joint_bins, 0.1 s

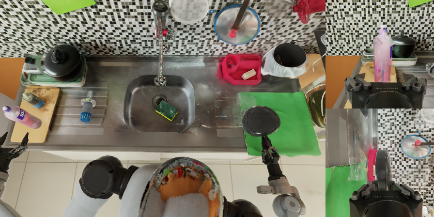R joints -136 47 67 126 -43 18 13, 361 -344 225, 93 35 -14, 13 3 99, 22. L joints 141 -78 -108 -86 -60 -1 59, 36 733 244, 92 28 -26, 29 -96 0, 93. Camera 26 38 1139, 34 11 -94, 30 -95 0

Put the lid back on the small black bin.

136 115 133 118 141 132 122 0 128 128 128 128 128 128 128 233
